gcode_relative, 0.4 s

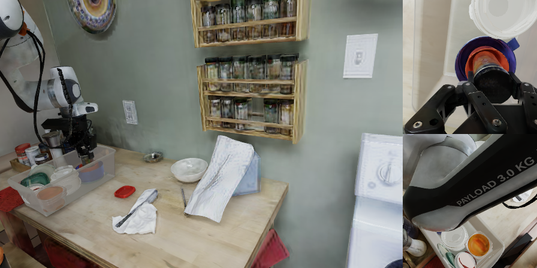R 475 313 107, 0 0 -100, -16 99 0, 50. Camera -62 -609 514, 78 52 -35, 53 -85 -9

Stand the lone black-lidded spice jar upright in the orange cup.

G91 G1 X1.0 Y0.6 Z0.2 A0.1 B-0.1 C-0.2 S87.8
